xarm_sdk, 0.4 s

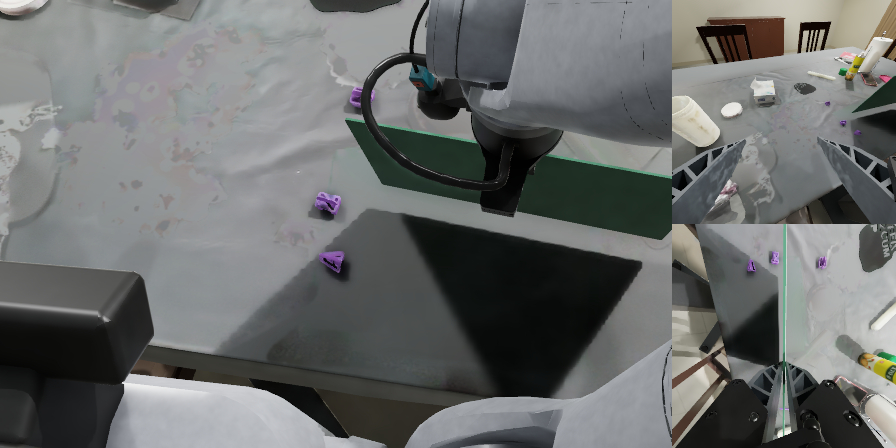R 313 -187 232, 15 -2 -99, 98 -15 15, 2. L 247 397 296, 74 -31 -59, -38 -92 1, 83. Camera 14 -180 858, 33 21 -92, 13 -98 -17
right.set_servo_cartesian([313.2, -186.5, 232.0, 171.1, -0.1, 81.4])
right.set_gripper_position(18)
left.set_servo_cartesian([246.6, 396.7, 296.4, 179.3, -53.6, -21.8])
left.set_gripper_position(849)

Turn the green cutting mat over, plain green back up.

right.set_servo_cartesian([321.7, -189.4, 233.7, 179.6, 0.1, 66.6])
right.set_gripper_position(0)
left.set_gripper_position(850)
